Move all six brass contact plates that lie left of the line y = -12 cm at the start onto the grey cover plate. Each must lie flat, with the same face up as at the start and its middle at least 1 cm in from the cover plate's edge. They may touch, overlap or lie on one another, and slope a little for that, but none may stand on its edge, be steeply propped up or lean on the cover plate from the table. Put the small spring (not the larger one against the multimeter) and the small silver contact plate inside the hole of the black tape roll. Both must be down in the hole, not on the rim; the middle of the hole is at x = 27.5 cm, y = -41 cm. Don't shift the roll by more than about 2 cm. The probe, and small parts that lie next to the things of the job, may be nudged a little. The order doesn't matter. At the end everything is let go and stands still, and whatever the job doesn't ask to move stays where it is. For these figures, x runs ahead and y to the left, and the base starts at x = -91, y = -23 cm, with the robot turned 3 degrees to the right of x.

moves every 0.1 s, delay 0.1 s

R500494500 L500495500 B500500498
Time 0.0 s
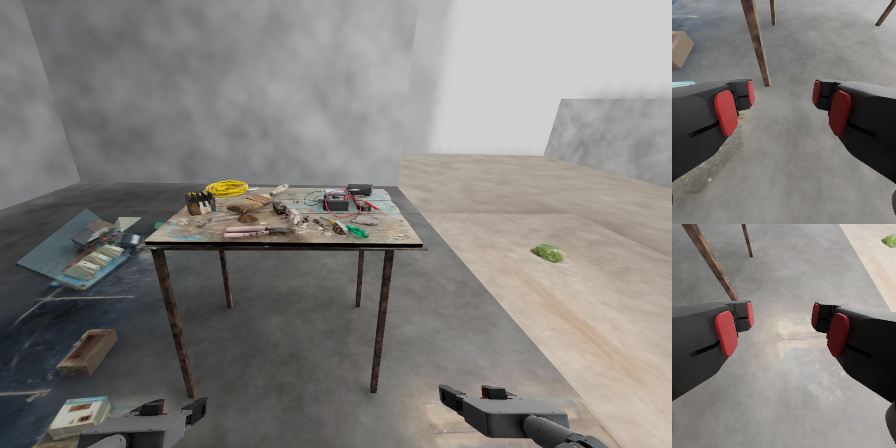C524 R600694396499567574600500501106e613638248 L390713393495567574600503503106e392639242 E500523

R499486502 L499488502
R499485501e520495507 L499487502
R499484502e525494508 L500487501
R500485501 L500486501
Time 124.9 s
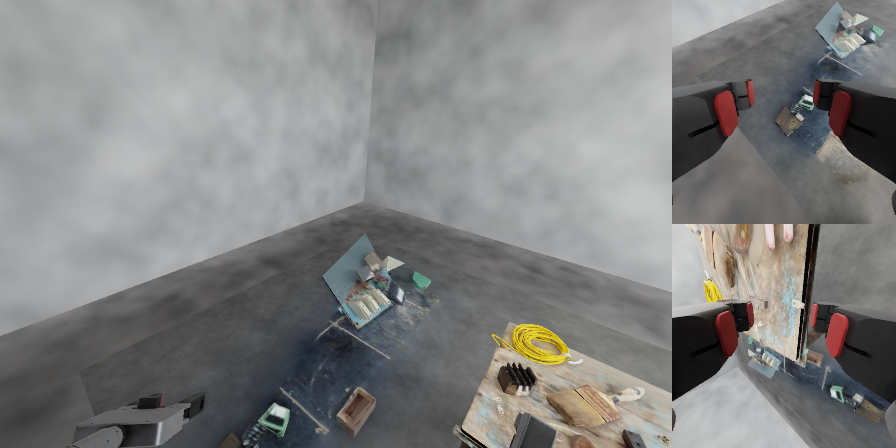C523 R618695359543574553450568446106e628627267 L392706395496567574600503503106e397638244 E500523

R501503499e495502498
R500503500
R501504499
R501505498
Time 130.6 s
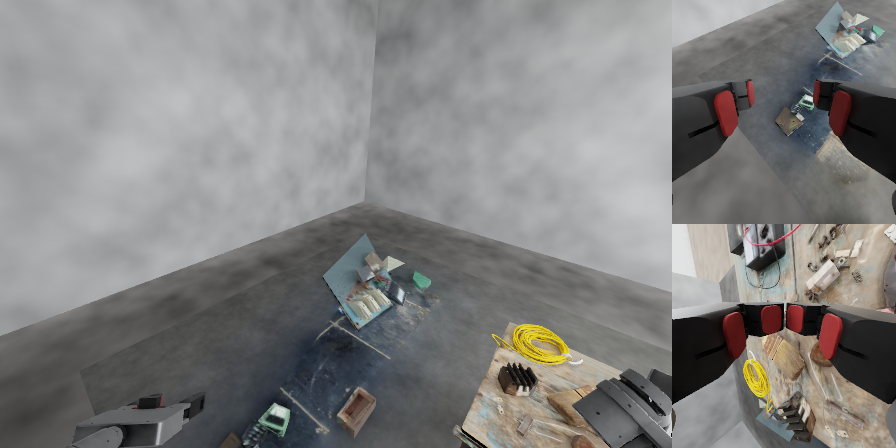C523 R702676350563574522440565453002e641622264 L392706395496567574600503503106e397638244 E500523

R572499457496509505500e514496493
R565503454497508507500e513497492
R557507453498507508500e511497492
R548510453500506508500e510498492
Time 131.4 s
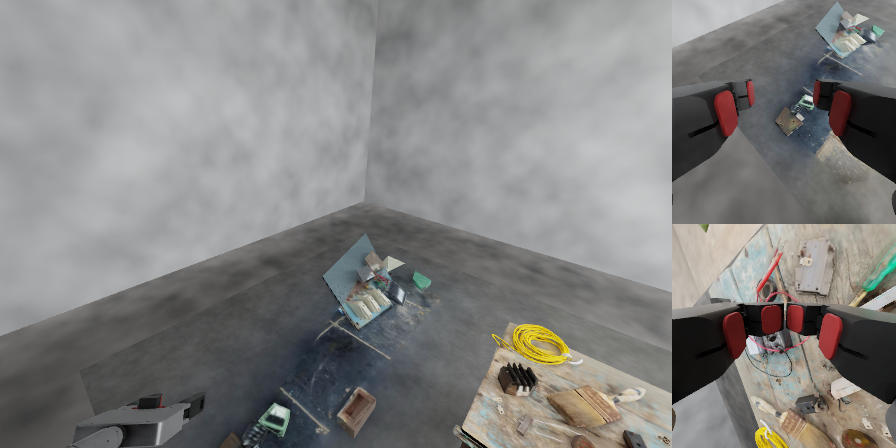C523 R744683314548587509421548461002e650620259 L392706395496567574600503503106e397638244 E500523

R514517472503502507500e505499496
R510515478503501506500e504499496
R506514483503500505500e503500497
R504511488503500504500e501500498
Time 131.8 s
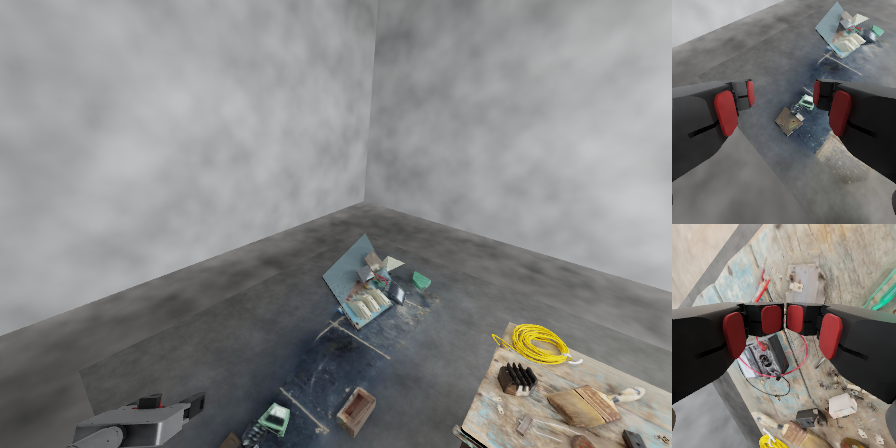C523 R750691302539591512416540465002e652619257 L392706395496567574600503503106e397638244 E500523

R502508491503501503500e501500499
R501504495e500500499
R501501498e501500500
hold
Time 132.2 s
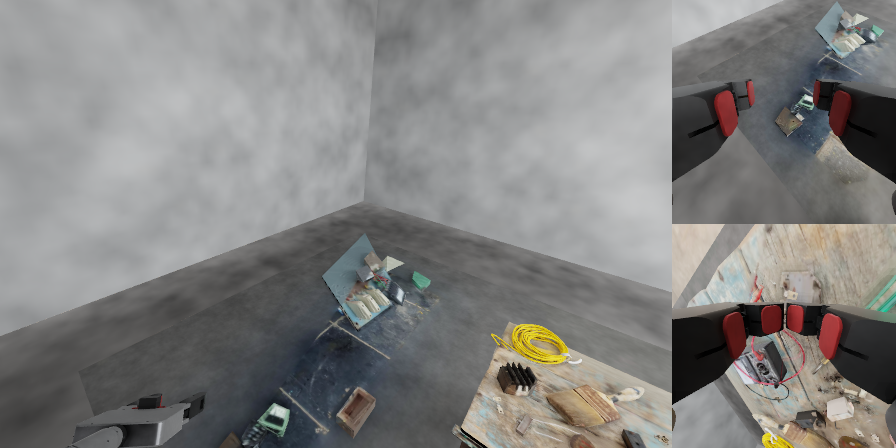C523 R750693300536592514414539467002e652619257 L392706395496567574600503503106e397638244 E500523

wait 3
R500502500
R499504500
R499504500
R499504500
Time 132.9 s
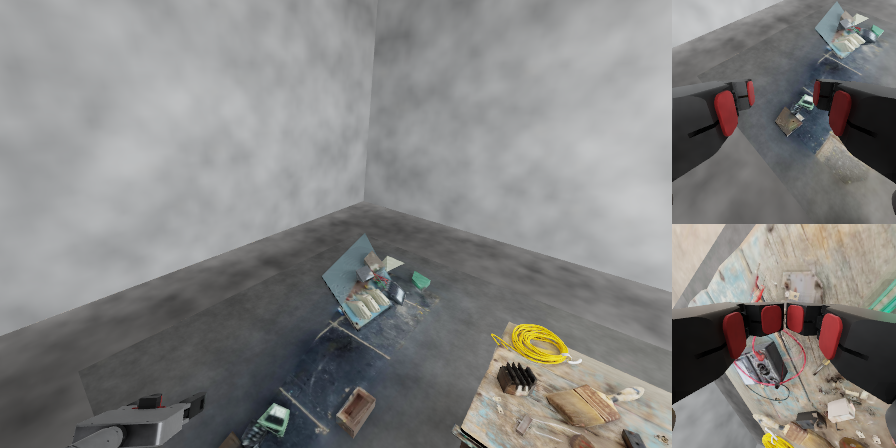C523 R750694300537592515414539467002e652620257 L392706395496567574600503503106e397638244 E500523

R500503500
R500504500
R500504500
R499504500
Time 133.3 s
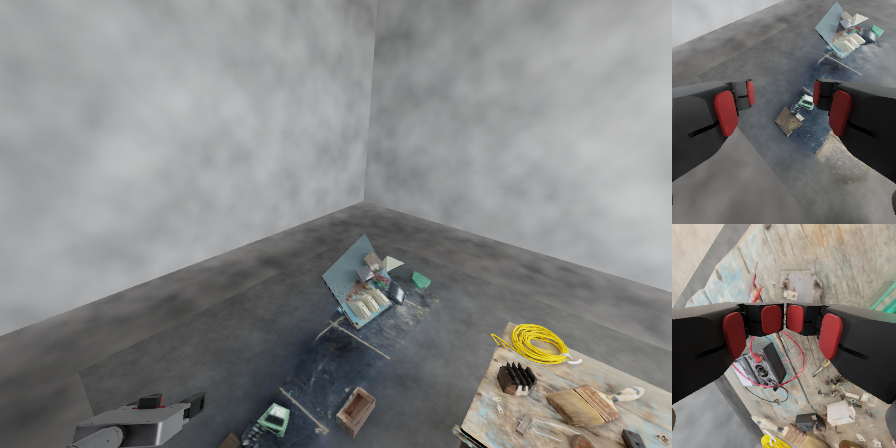C523 R750695300537592515414539467002e652620257 L392706395496567574600503503106e397638244 E500523

R499503500
R499504499
R499504499
R500503500
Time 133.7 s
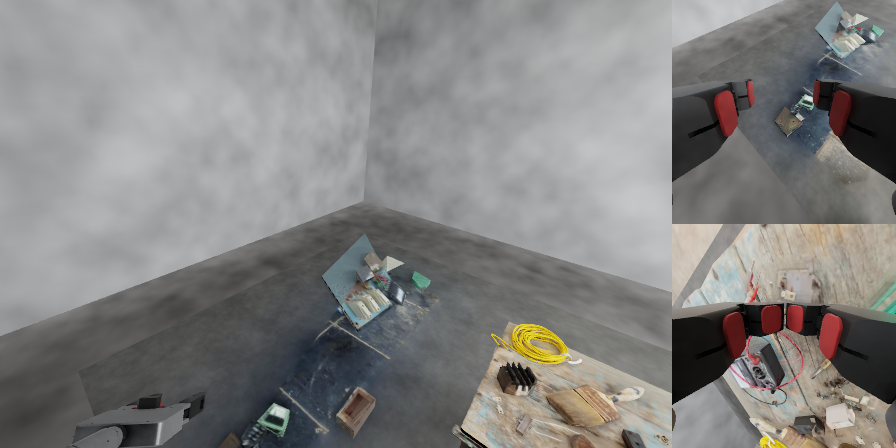C523 R750697300536592515414539466002e651621256 L392706395496567574600503503106e397638244 E500523

R500502500
hold
hold
hold
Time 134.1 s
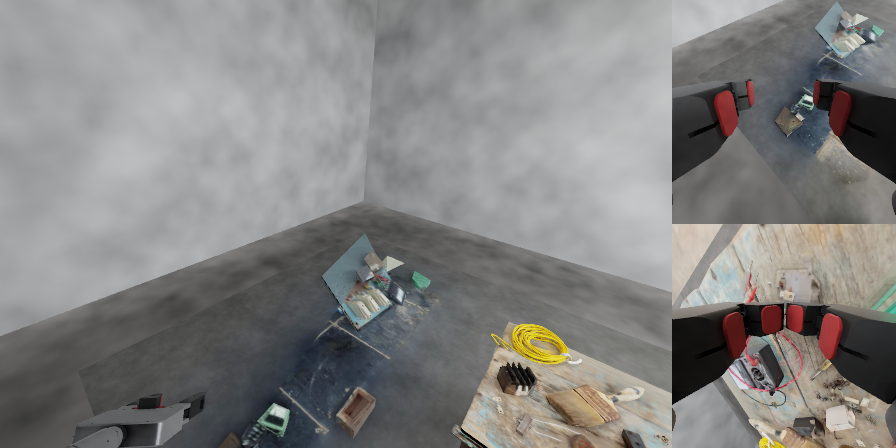C523 R750698300536592514414539466002e651620256 L392706395496567574600503503106e397638244 E500523

hold
R498495500498500504540
R496489499497500508540
R497485499497500508540
R497485498497500508540
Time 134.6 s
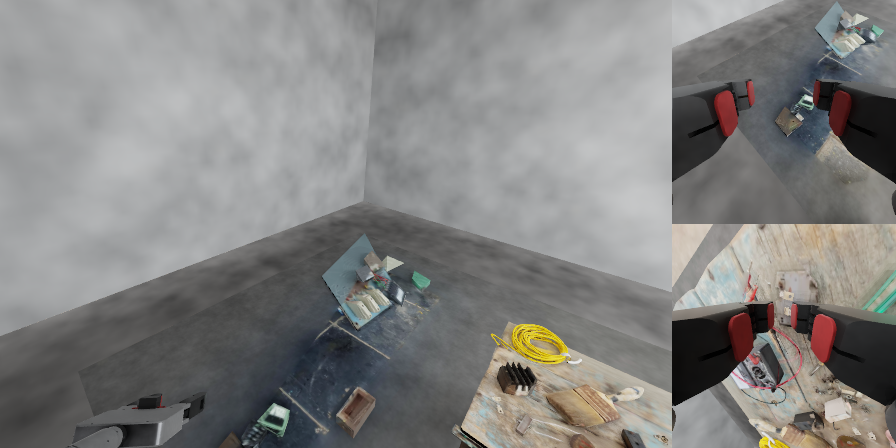C523 R748695299528595511411530465066e657614260 L392706395496567574600503503106e397638244 E500523

R499486499499500505540
R500486500500500501523
R500487500500500500506
R500487500
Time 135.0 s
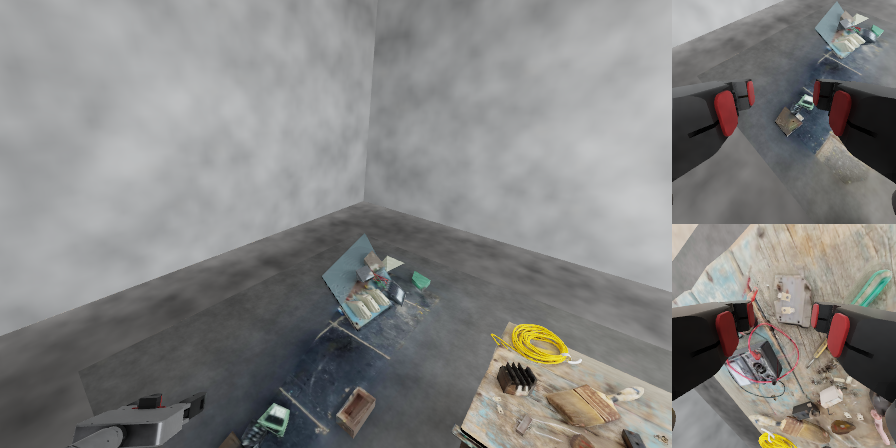C523 R747690299523597509410525465106e662608263 L392706395496567574600503503106e397638244 E500523

R498486499500500499500
R496486498501500498500
R495487499
R495489498500500498500
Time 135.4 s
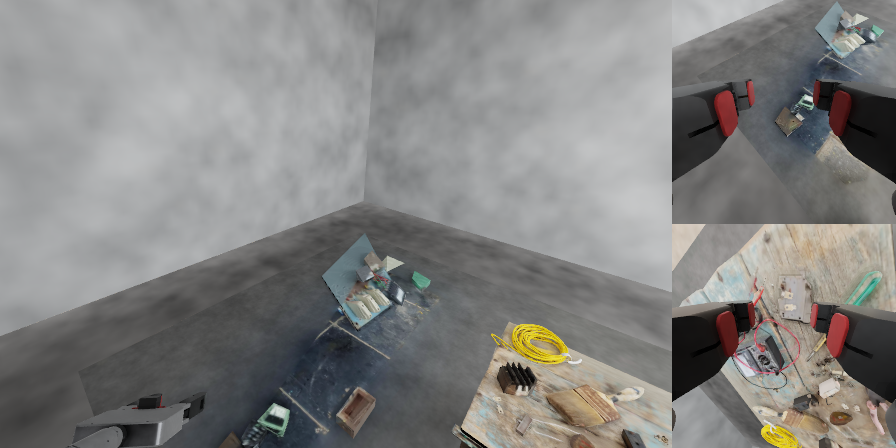C523 R747684299525596510410527465106e661608263 L392706395496567574600503503106e397638244 E500523

R495489497501500497500
R493489497501500497500
R492489497501500496500
R492489497501500496500
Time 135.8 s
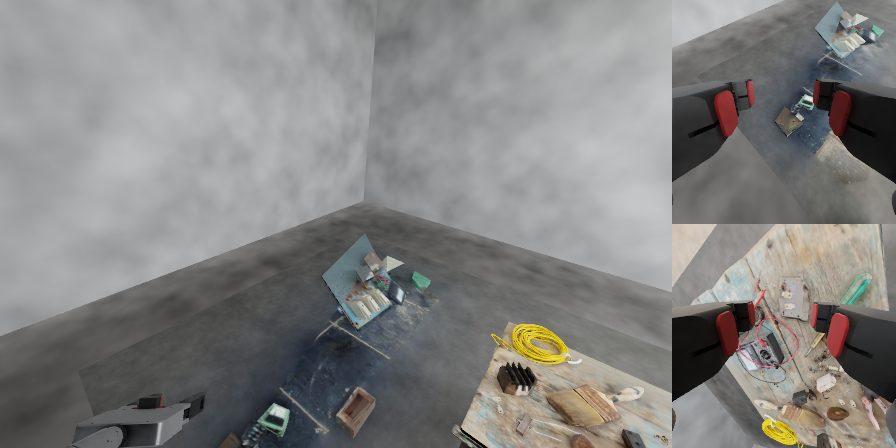C523 R745678298530595512412532465106e659612262 L392706395496567574600503503106e397638244 E500523

R493490497501500497500
R496496498
hold
hold
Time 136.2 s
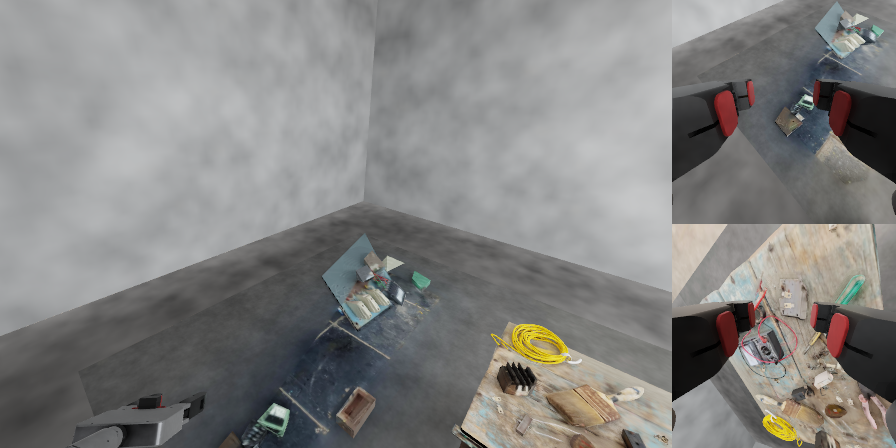C523 R742675297533593513413536466106e656615261 L392706395496567574600503503106e397638244 E500523

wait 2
R500499507500498499500e500500500
R499495526501493497500e499500502
R496492551503488495500e498500505
R488490576504482494500e496499507
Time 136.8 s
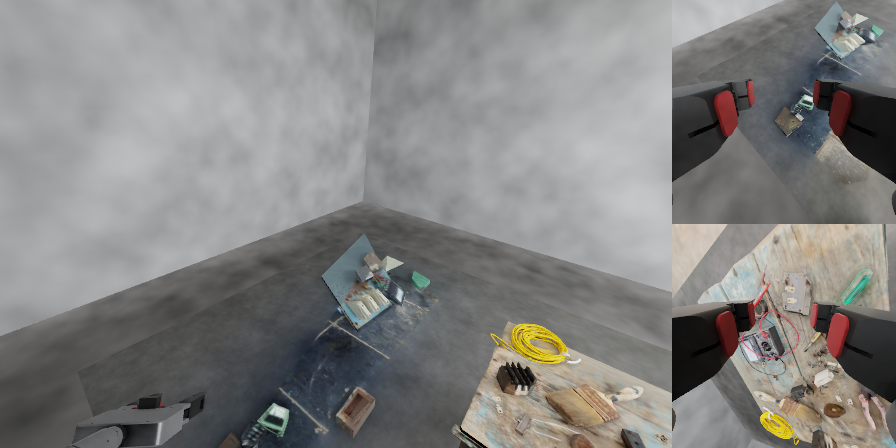C523 R742675304535592516417539461106e655615261 L392706395496567574600503503106e397638244 E500523

R474490597504477493500e496499509
R455491611505473494500e494499510
R432495617506471495500e492500512
R409499616507470497500e489501512
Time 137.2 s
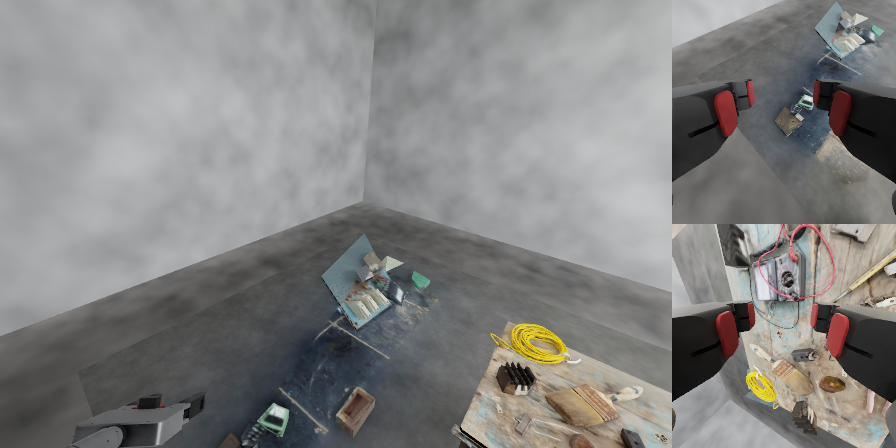C523 R727670347535587535440550438106e653615265 L392706395496567574600503503106e397638244 E500523

R387506608507469500500e489501513
R372511593506469502500e488500513
R366514573504471503500e488500513
R367517553503474505500e488500513
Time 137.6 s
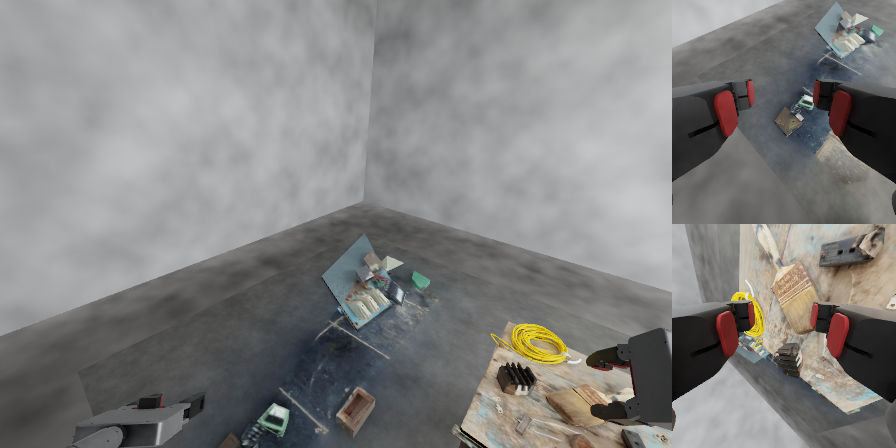C523 R671674394510582556476556421106e648615271 L392706395496567574600503503106e397638244 E500523

R377517535502478506500e489501510
R395515519501482505500e490501508
R423511509501487504500e493501505
R455507503500493503500e496501502
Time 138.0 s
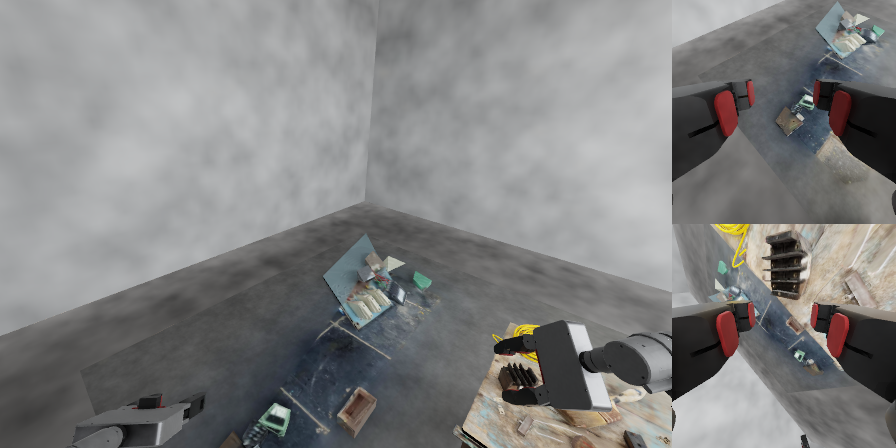C523 R629680404489581557493557418106e644615275 L392706395496567574600503503106e397638244 E500523

R485502501e499500501
R497500500
hold
hold
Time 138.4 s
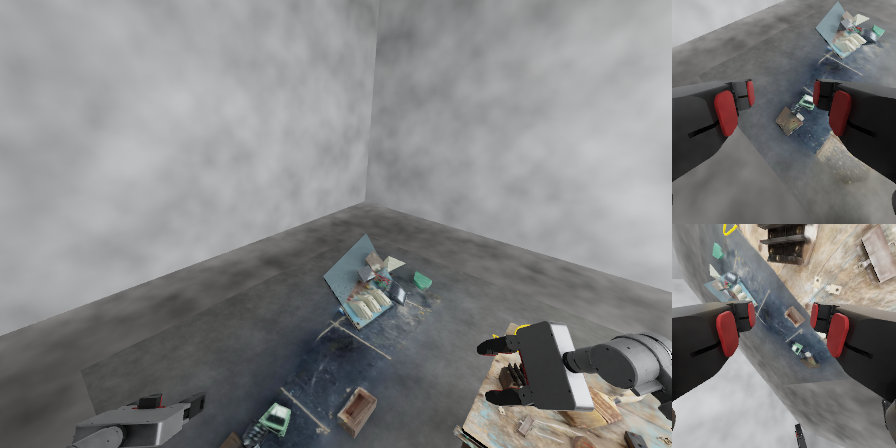C523 R621681404486581557495557418106e643615276 L392706395496567574600503503106e397638244 E500523

hold
R503505501
R506510502
R507512503
R507512503
R506512502
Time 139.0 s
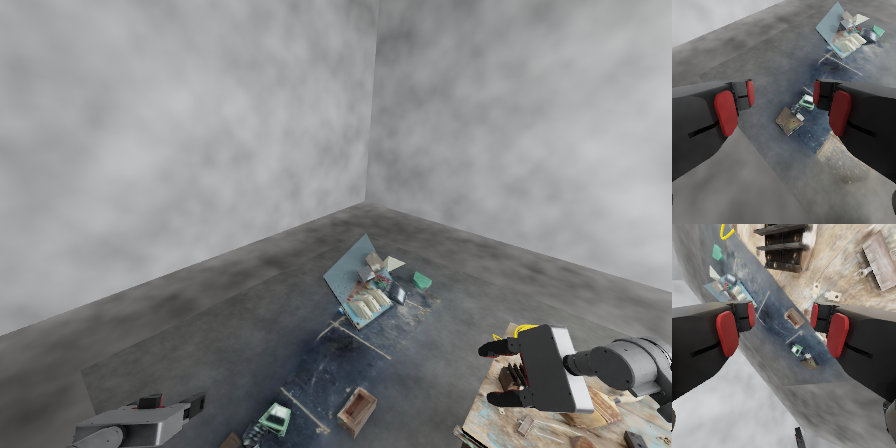C523 R624685405486581557495557418106e643615275 L392706395496567574600503503106e397638244 E500523

R504509501
R502506501
R500505501
R500506497
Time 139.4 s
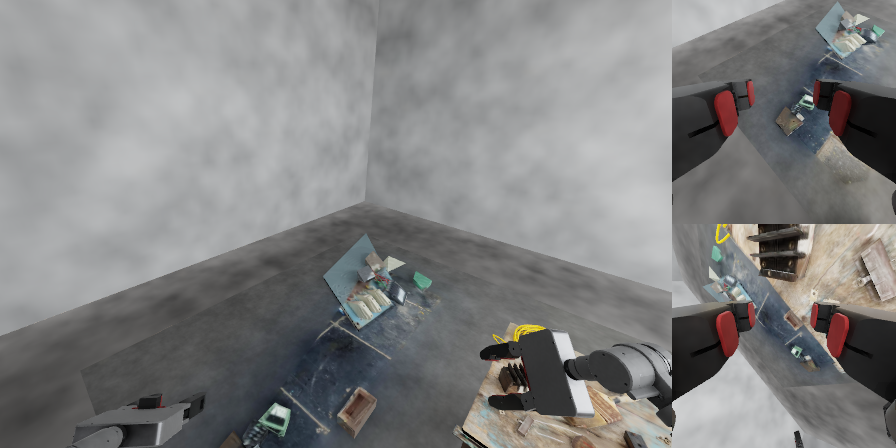C523 R626689406486581557495557418106e643616274 L392706395496567574600503503106e397638244 E500523

R501506494
R500504490500505500500
R498502487500510500500
R499502489500508500500
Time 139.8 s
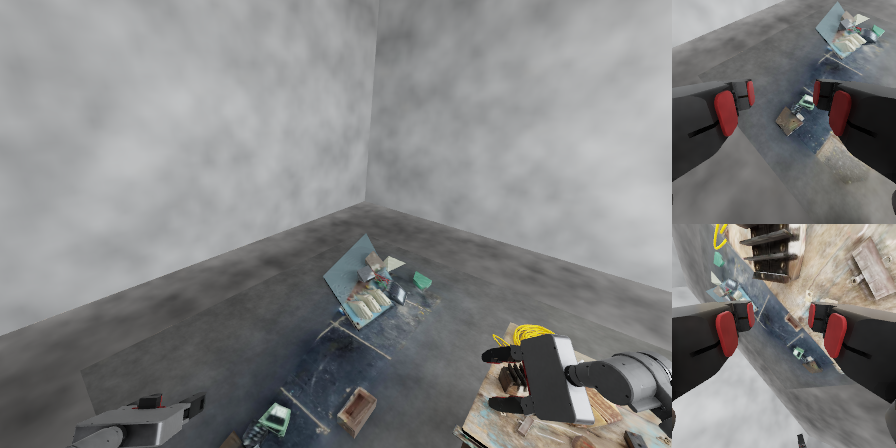C523 R626689403489580559490558419105e642618272 L392706395496567574600503503106e397638244 E500523

R501502492500509500500
R504501492500513500500
R504500491500515500500
R504501490499515500500
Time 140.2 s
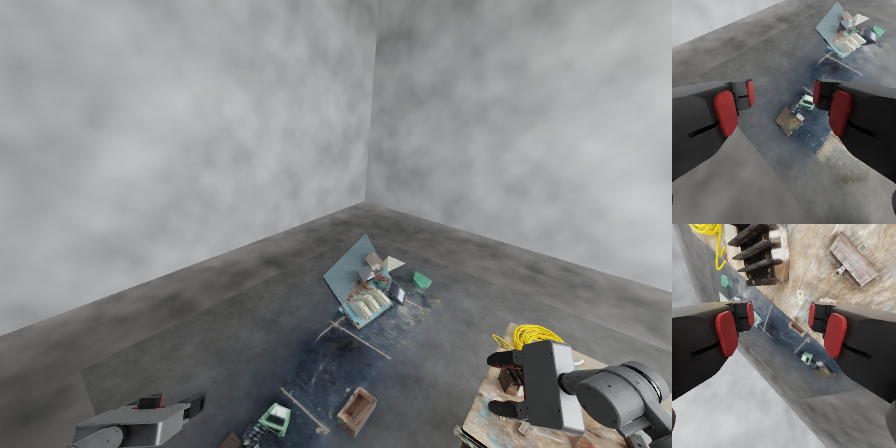C523 R627689399500580560474558423106e637623268 L392706395496567574600503503106e397638244 E500523

R504501490499514499500
R505501491500514499500
R504501490500514500500
R503501489500514500500
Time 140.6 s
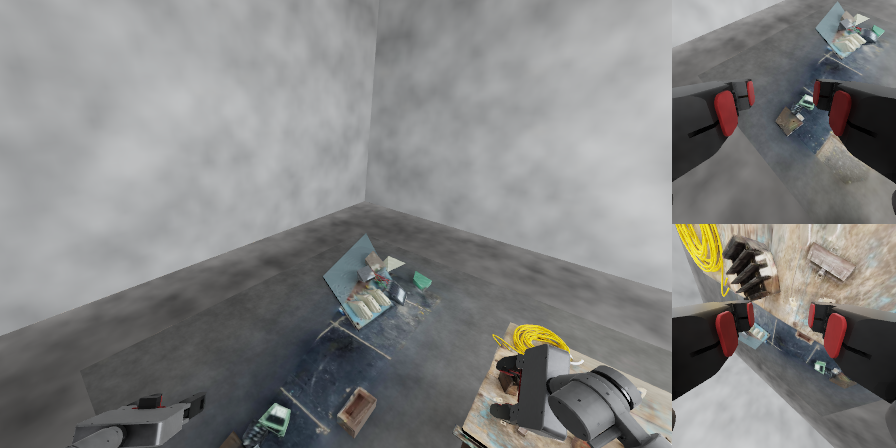C523 R629689396512580559460558429105e631626269 L392706395496567574600503503106e397638244 E500523

R504501489500514500500
R503500489500514500500
R501500488500509500500
R498501486500504500500
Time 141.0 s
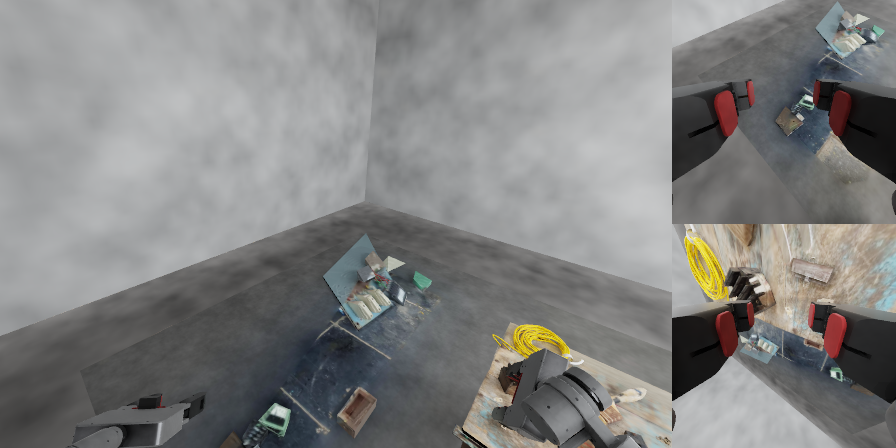C523 R630689391523580555447558439106e623628270 L392706395496567574600503503106e397638244 E500523

R498501485499503500500
R498501485
R498501487500502500500
R498501487
